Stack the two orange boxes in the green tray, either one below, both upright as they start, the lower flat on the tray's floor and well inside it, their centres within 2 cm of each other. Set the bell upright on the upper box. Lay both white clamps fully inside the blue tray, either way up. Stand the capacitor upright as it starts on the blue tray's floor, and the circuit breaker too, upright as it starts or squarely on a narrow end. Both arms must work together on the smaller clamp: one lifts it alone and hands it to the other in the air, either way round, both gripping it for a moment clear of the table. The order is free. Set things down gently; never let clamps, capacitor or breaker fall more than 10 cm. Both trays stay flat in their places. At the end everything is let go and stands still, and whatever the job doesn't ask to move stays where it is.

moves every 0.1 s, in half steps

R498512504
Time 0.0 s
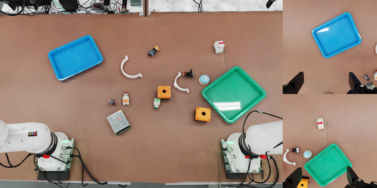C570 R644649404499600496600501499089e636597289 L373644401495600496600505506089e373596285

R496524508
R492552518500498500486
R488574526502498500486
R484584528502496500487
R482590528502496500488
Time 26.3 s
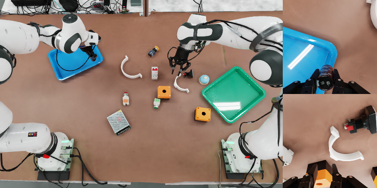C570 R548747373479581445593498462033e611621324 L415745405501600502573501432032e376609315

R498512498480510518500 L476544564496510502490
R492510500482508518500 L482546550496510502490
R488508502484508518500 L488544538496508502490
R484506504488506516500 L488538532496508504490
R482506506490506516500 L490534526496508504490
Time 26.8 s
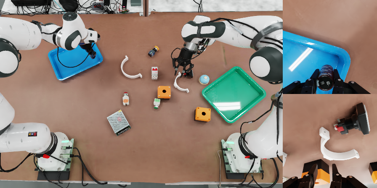C570 R552749372475575439591496458033e613623327 L412751412501600501572500431032e374614322

R482504506490506516500 L490530524498508504490
R482504506492506516500 L490528520498508504490
R482504508492504516500 L490526518498506504490
R482504508492504516500 L492526518498506504490
R480504508492504516500 L492526518498506504490
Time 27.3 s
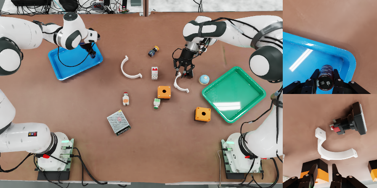C570 R554749371474572436590495457033e614624328 L411754414501600501571500430032e374617325

R478504508494504516500 L494524516498506502490
R478502510496504516500 L496522512498506502490
R476502510498502516500 L496518510498506502490
R476500510498502516500 L496516508498506504490
R476500510498502514500 L496514508498506504490
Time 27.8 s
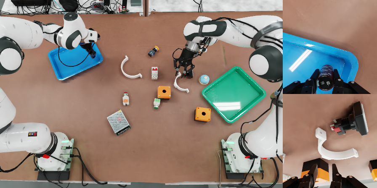C570 R553749371471571436590496456033e615625329 L410755415501600501571500430032e374618326

R480502508498502512500 L496514508498506504490
R486504506498502508500 L498512506498506502490
R492502504 L500510504
L500506502
hold
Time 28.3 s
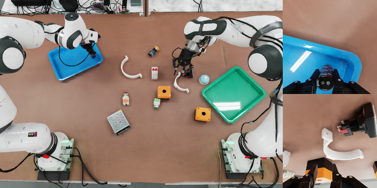C570 R551750372467569435589500455033e615627331 L410757416500600500569500428032e374619327

hold
L500496498
L500496498
R502498498 L498496498
R502498498 L498496498
R502498498 L498496498
R502498498 L498496498
R502498498 L498496498
R502520498500504498500 L500508498
R500536498500506498500 L500516498
R500544498500508498500 L500520498
R500552502502508498500 L502522496
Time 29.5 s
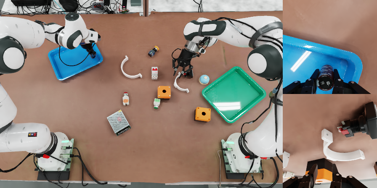C570 R550752372466568435589500454033e615627331 L410758416500600500569500428032e374620328

R500554504502506498500 L504522498
R500548504 L504520498
R500544506 L504518500
R500538506 L504516502
R498536508 L506516502
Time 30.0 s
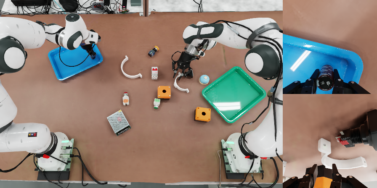C570 R551758371466568435588499452033e615630333 L409759416499600499569500427032e374620328

R498536508 L506516502
R498536510 L506516504
R496532510 L506514504
R496526510 L506514504
R496520512 L506512504
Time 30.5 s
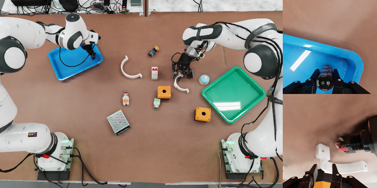C570 R551760371466568435588498452033e614631334 L409760416499600499569500427032e374621328

R496518512 L506512504
R496516512 L506512504
R496518512 L504510502
R496516510 L502504500
R498512506 L502500500
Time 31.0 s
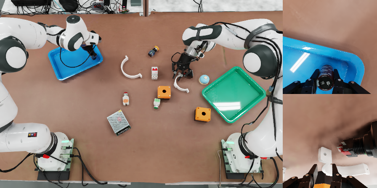C570 R551762372465569436588500452033e614632334 L410762416500600500569500427032e374622329

R498508504
L500496500
hold
hold
hold
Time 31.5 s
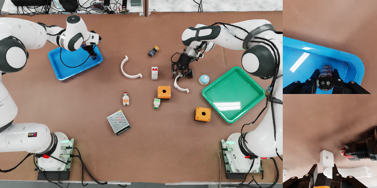C570 R550763373466569437588500452033e614633335 L410762416500600500569500428032e375622329

hold
R502498498
R502498498
R502498498
R502498498
R502498498
R500496496500500500467 L500496500500500502516
R500496496500500500467 L500496500500500502516
R500498496500500500467 L500498498500500500516
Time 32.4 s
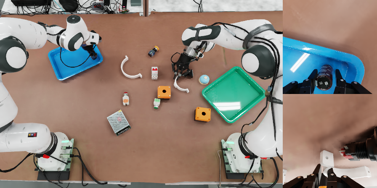C570 R550763373465569437588500452013e614633335 L411761416500600501569501428043e375622329

R502498496500500500483 L498498498500500500509
R502498496500500500490 L496500498
R502498496500500500490 L496502496
R502498496500500500490 L498502496
R502498496 L498502496
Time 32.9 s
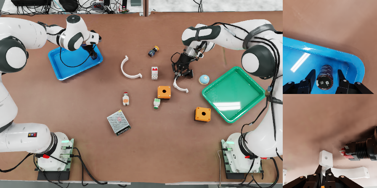C570 R550763373465569437588500452010e614633334 L410761417500600501569501428048e375621329

R502498496 L500502496
R502498496 L500502496
R502498496 L500502496
R502486498 L500488496
R500474498 L500476496
R492454506500504500490 L500448496
R484434512500506500490 L500424494
R470428522498514500490 L516412490498492500500
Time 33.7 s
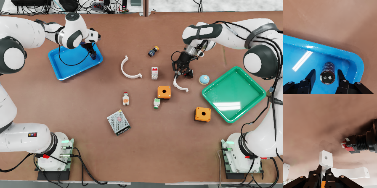C570 R549758374464570438587501451010e614630333 L409755418498600502569502428048e375619327

R456428530498522498490 L532406484500486500500
R446436534496526498490 L556422476502474500495
R440444538496528496490 L576438470504466500495
R436452542496528496490 L590454466504462498491
R434454550498530496490 L592462466504460498495
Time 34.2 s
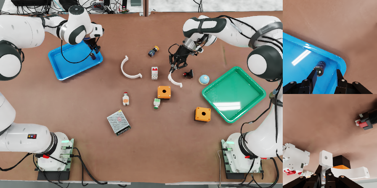C570 R540747379455569444579501438010e614626330 L420742415496600505581506441041e379613319

R432456554498530498490 L586464470506458498492
R432456556498532498490 L580462474508456500500
R430458558498532498490 L576460476508456500492
R428462558498532498490 L576460476510458500500
R426468558498532498490 L576458480510458500500
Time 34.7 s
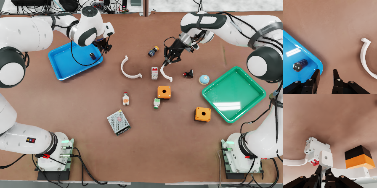C570 R529740388445569453566502425010e612625328 L437735410495599509594508466030e386610315

R424474560496534498490 L574458482512458500500
R422478560496534498490 L574458486512460500500
R420480562496534498490 L576458490512460500500
R418484564496534498490 L578458492512460498500
R416488566496536500490 L578458494512460496500
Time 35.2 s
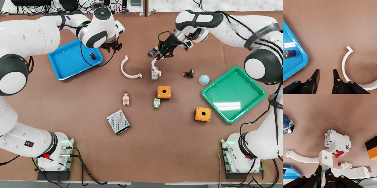C570 R517735397438570465550501413010e609625327 L452728405493599515599508493030e391608310

R416494568496536500490 L580460494512460496500
R416498570496534502490 L580462494514458496500
R416510570496534502490 L582474494514458494500
R414520570496534502490 L586488492514458492500
R418532568496526502490 L582508494510468494500
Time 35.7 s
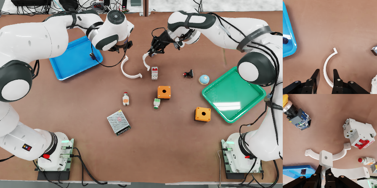C570 R506735406433571479531502405010e604629328 L466722401493597522598503520030e396609308

R424536562494518504490 L574524498506480496500
R432534558494512504490 L566534504502488498500
R442530554496508504490 L558538512502492500500
R450526550496508502490 L550536516502494500500
R460520542498506502490 L540528518
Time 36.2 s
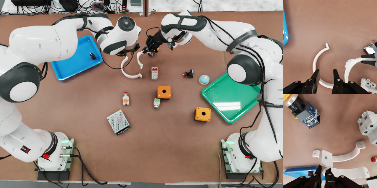C570 R497739412431569481526501404010e600637331 L476725398492597523596501528030e401611309

R466518536 L536524516
R470516532 L532520516
R472516532 L532518514
R472516530 L532518512
R474518530 L532520512
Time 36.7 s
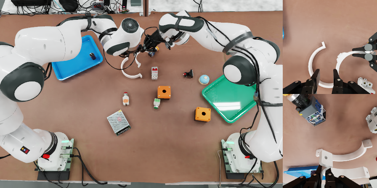C570 R494740414429569482526501403010e598641333 L479727397493597524596500528030e403613310

R476520528 L532520512
R480518526 L526518514
R486518522 L522516516
R490516520 L516514516
R492514518 L514512516
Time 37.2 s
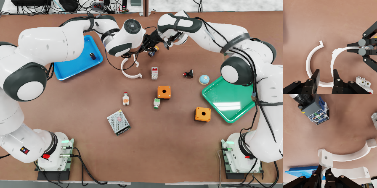C570 R492741416429568483525502403010e597644334 L481728397493597524596500528030e404614311

R492512516 L514512516
R492512516 L514512514
R492508514 L514512512
R492502514 L510510508
R494494510 L506506506
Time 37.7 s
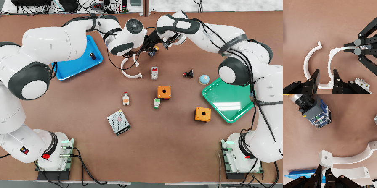C570 R491744417430569482524500403010e596647335 L483730399492597524596501529030e405616312

R498490508
R500490502
R502494500 L496494498
R502498496 L496496496
R502500496 L496496496
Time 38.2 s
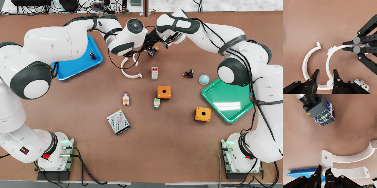C570 R491743418430569482525500403010e596647335 L483730400492597524596501529030e406617313

R502500496 L496496496
R502500496 L496496496
R502500496 L496496496
R502500496 L496496496
R502500496 L496496496
R502500496 L496496496
R502500496 L496498496
R502498496 L496498496
L496500496
L496502496
R502496498 L498502496
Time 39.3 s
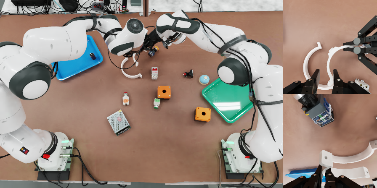C570 R491743418430569482525500403010e596647335 L483729399492597524596501529030e405616313

R502496498
R502496498
hold
hold
hold
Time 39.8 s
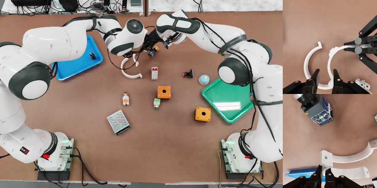C570 R491743417430569482525500403010e596647335 L483730399492597524596501529030e405616313

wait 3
R500502504
R500500504 L502510502500498498500
R500500504 L502520504500496498500
R500500504 L500540506
R500500504 L500554510
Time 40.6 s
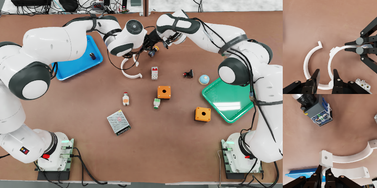C570 R491743417430569482525500403010e596647335 L482730399492597524596501530030e405616313

L502562514
L504554514
L508548514
L508542514
L508536514
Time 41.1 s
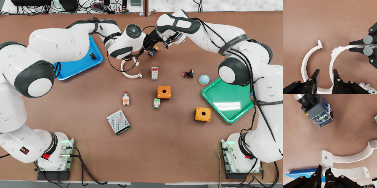C570 R491743418430569482525500403010e596647335 L481738399492597523595501530030e407619315

L510534514
L510534514
L510534514
L510536514
L510532514
